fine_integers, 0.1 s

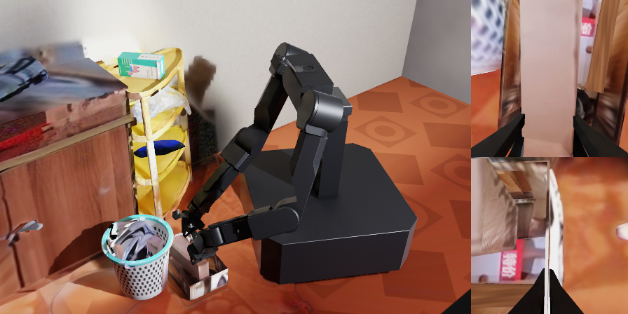R 578 2 70, 50 21 -84, 38 -93 -1, 3. L 540 199 120, 25 -25 -93, -86 -49 -10, 42. Base. Camera 610 1584 1538, -13 -82 -56, -99 15 0
57843,186,7011,-28550,-5579,-8308,343,53972,19883,11960,25853,-15351,5353,4206,0,0,0

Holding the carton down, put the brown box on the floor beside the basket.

57328,-9,6545,-28638,-5539,-8160,0,53382,20893,14356,25835,-15392,5634,3143,1,0,7
